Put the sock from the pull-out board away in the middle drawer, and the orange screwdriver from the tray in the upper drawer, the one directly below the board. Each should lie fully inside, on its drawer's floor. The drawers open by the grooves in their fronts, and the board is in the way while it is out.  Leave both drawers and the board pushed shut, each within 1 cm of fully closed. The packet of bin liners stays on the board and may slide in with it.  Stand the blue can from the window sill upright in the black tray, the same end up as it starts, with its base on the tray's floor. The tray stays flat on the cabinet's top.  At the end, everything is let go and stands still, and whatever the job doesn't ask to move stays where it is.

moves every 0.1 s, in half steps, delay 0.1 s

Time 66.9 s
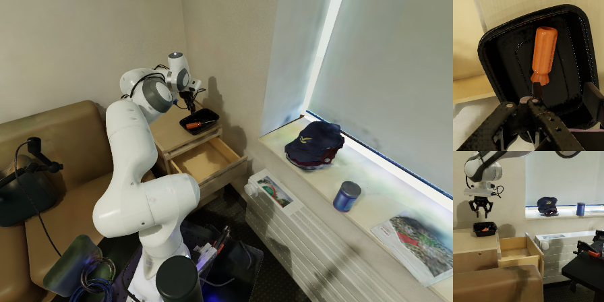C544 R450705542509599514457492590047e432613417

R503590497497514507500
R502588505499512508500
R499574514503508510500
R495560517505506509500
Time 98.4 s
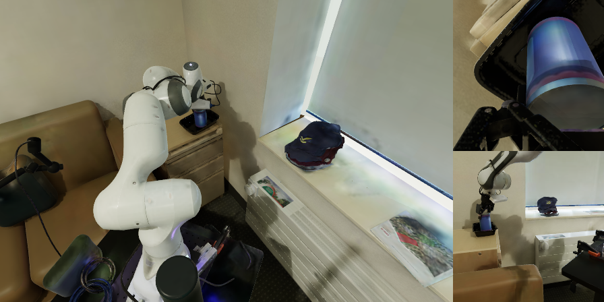C544 R462708550502595532400501504074e445608418

R492512520
R493510517
R494506515
R498500510
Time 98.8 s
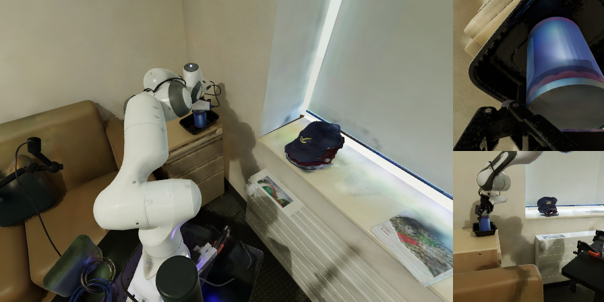C544 R461710551501594533400500504074e445610419

R502496505
R504494501
R503494497
R502496494
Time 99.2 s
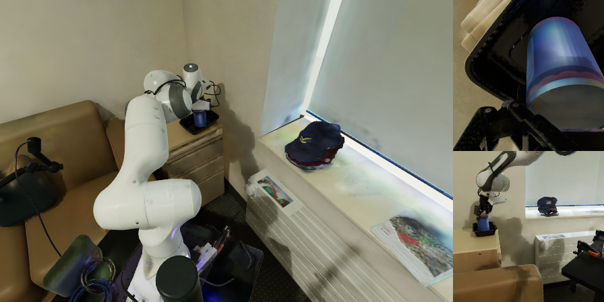C544 R461710553502594535400500504074e445612419

R498500493
R498500493
R496500494
R498498495
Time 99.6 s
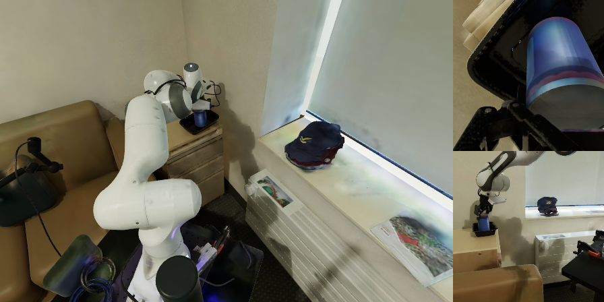C544 R461710553502594534400500504074e445612419

R497498497
R497498497
R499498497
R500498496
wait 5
R499498497499502502515
R499496497499502502515
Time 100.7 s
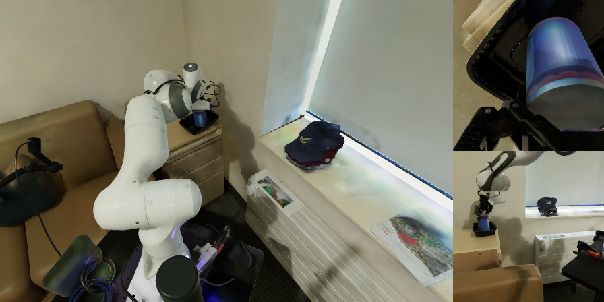C544 R461710553502594534400500504074e445612419

R499496497500500500515
R499498497500500500508
R500488489
R500476483
